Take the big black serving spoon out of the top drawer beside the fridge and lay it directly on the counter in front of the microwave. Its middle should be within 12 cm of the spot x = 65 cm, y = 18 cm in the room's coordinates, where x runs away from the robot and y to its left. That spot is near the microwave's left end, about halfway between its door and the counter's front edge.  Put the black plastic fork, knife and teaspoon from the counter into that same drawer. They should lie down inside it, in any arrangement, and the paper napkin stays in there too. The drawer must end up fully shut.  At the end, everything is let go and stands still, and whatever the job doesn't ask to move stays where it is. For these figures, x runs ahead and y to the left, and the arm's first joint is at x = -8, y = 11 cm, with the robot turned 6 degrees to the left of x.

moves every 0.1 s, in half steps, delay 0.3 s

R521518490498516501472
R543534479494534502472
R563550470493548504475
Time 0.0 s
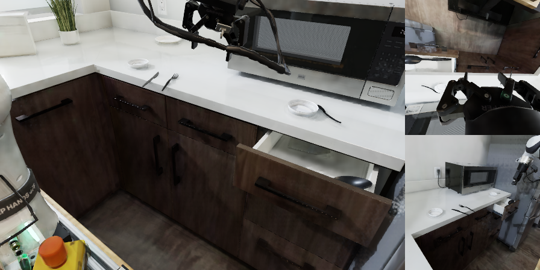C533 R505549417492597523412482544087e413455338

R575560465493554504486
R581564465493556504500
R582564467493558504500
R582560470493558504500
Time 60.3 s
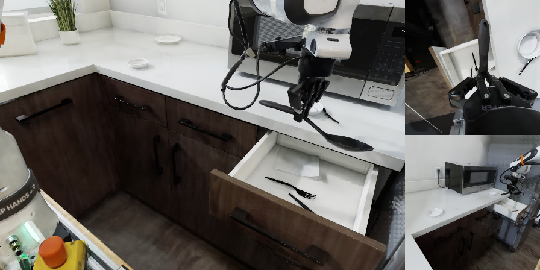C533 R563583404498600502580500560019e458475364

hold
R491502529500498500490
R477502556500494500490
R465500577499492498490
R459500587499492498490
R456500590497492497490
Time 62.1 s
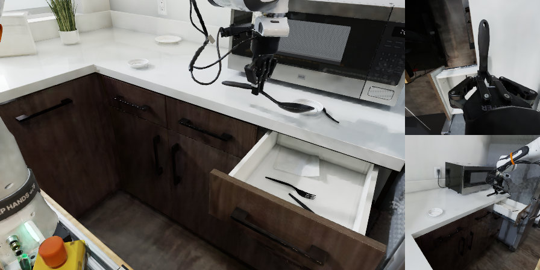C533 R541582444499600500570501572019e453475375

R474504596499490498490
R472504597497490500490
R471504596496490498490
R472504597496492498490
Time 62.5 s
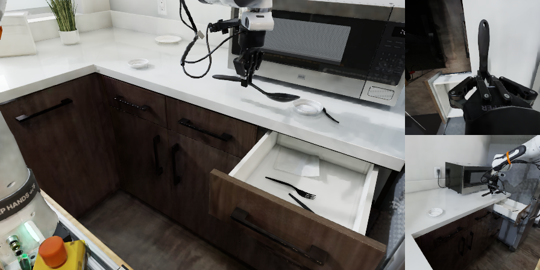C533 R535582457500600501566499575019e451476379

R471506598497492500490
R471508598497490500490
R472510597497490500490
R476526589497492500490
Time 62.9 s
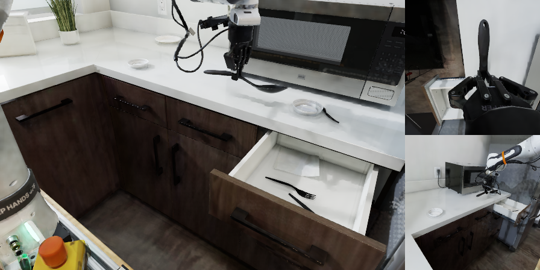C533 R529581470501600501562499578019e451479384

R479542581497494500490
R489554562
R498560544
R506554529
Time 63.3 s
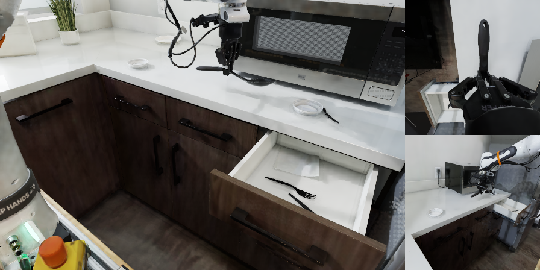C533 R523583482501600500559499581019e451483390

R509546523
R511534522
R511524522
R511516522
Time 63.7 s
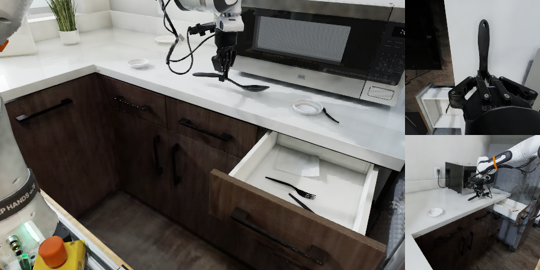C533 R520591486500600498558501582019e452488394

R511512519
R511508519502500496519
R511506519502500496519
R508506519502498496519
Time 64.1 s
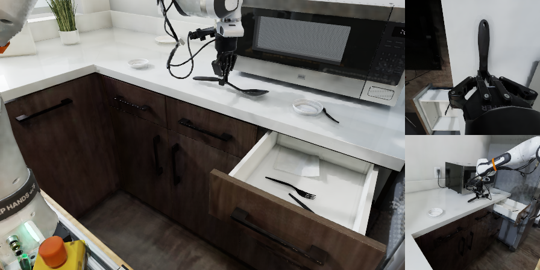C533 R520594487500600498558502582019e453490395

R508506519502498496511
R507508515
R506508510
R507506505
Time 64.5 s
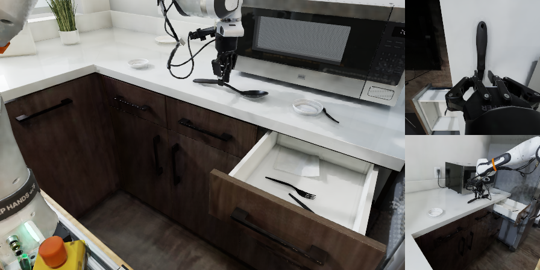C533 R521594487500600499558501582037e453491395

R504502502
hold
hold
hold
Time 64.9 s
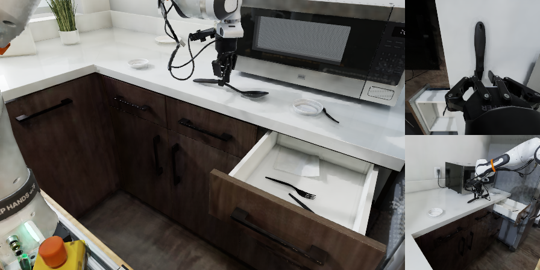C533 R521595489502600499557500582038e453492397

hold
R497468497
R497440497
R496410495
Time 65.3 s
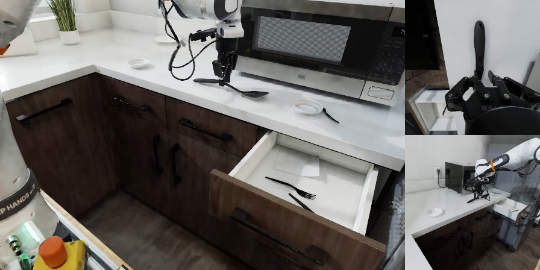C533 R522595489502600499557500582038e453492397

R492390491
R488414489
R484446487497500505500
R482478489497500505500
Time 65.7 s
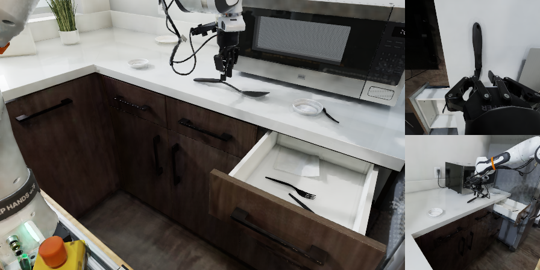C533 R523588491503600500558498582038e453491396

R482496489498498507500
R484500490498500507500
R484500490498500507500
R485498492498500507500
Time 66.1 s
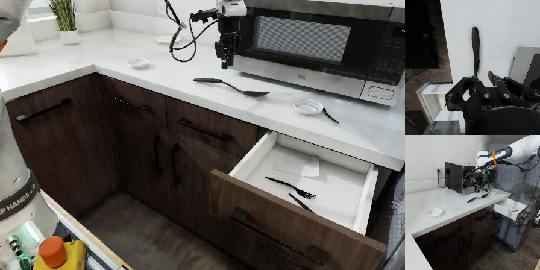C533 R524580490504600500558497582038e451488395

R488498495
R493496498
R496494498
R499494498
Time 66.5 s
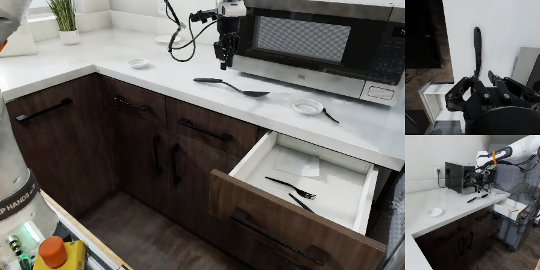C533 R522580489502600499558500581038e451488395

R500496500
hold
hold
hold
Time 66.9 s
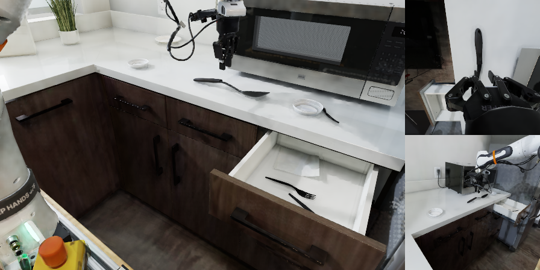C533 R522580489501600499558500581038e451488395

R526502481500506500490
R548502464500514500490
R568502450500520500493
R580504443502524499500
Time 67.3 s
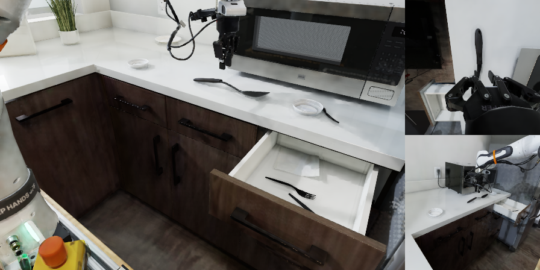C533 R522579489501600499558500582037e452488394

R583504443502528499500
R581504447500528497500
R580504453500530497500
R580506455499530498500
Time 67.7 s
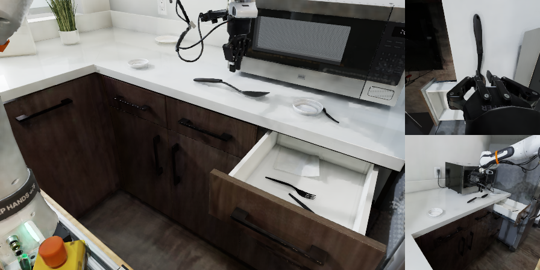C533 R531579481500600499564501577028e454488392

R582510457499530498500
R586514456499530498500
R589514456499530498500
R589514456499530498500
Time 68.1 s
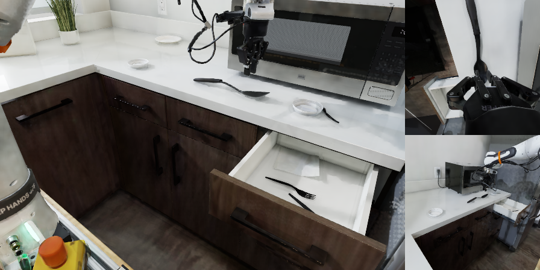C533 R542579471500600500573500568028e458489389

R590514458499530498500
R590514458500530497500
R590514458500530497500
R590512458499530498500
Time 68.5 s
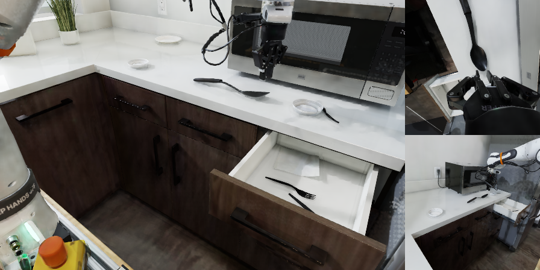C533 R554579462499600500581501559028e463492387

R591512456497532497500
R594512459499532496500
R594514459499530496500
R591516462500530494500
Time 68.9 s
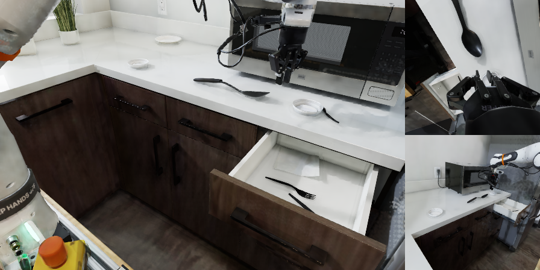C533 R565579453498600500588501548028e468499385

R573516477499522496500
R570518477502522490500e538634502
R550516491501518489500
R534514500501514492500
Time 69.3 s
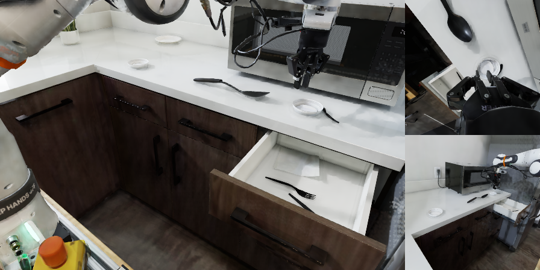C533 R577579445498600500593502536028e474509384

R521510506499510493500
R513506510499508493500
R511506509498506494500
R509506508498506494500
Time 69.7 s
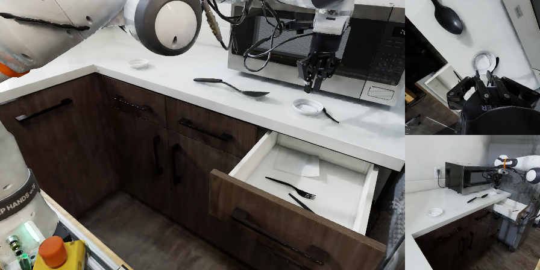C533 R583581442499600501595500531028e478520383

R506506508498506494500
R507504505497504497500
R506500500
R506498495
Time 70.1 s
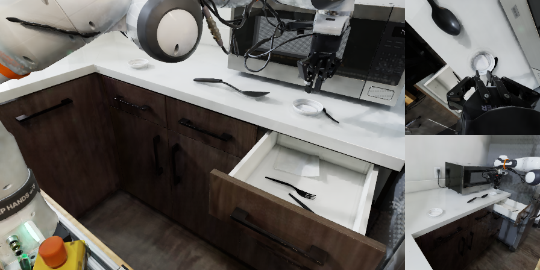C533 R584581442500600502596499529028e479523384

R505498493
R502498493
R500498497
R499500498
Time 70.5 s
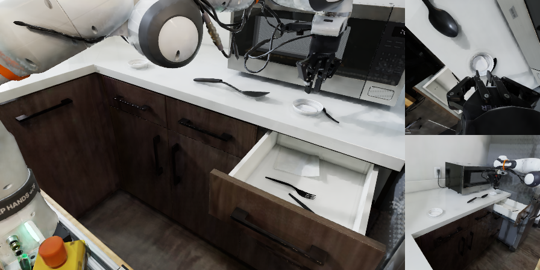C533 R584581443502600502596498527028e479525384

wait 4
R509500492500502497500e500486497
R533500474501510492500e500466487
R559502449503518485500e501438476
R577502430504526480500e497410463
R569502415506528482500e493392458
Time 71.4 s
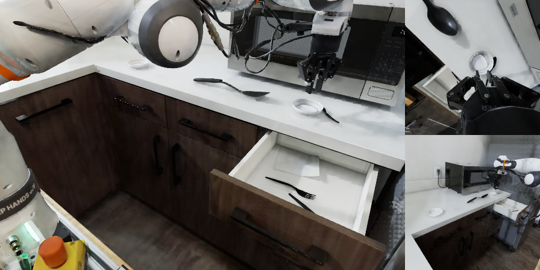C533 R585581442503600500596497527028e479525384

R544496426505522488500e490398464
R515494453503512495500e488416476
R493494480502506499500
R486494496
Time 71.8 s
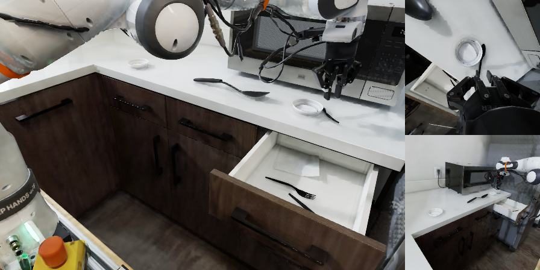C533 R597582433514599501598486515028e480520381

R487498503
R490498503
R491500502
R492502499
